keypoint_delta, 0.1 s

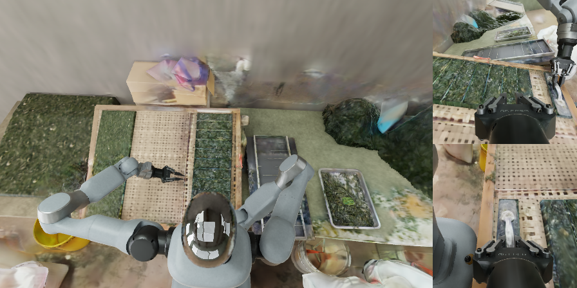R -26 1323 339, -51 81 27, 5 -29 96, 18. L -172 1157 515, 84 54 8, 0 14 -99, 19. Camera 1388, 1 84 54, 100 -1 0

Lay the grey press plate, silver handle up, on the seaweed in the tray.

R498469499501494518499505483 L500500500500501495500499504
